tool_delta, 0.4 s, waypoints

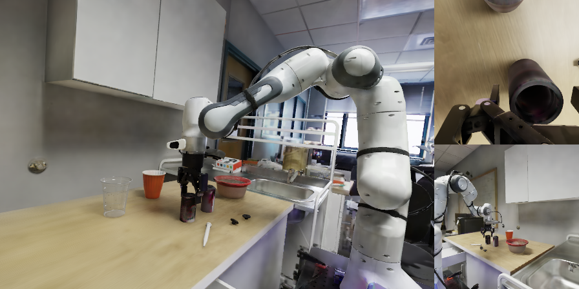R -70 241 713, 2 100 -1, 67 -2 -75, 82. Camera 464, 1 6 100, 100 -9 0

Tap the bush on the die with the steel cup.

R496497506502499500447
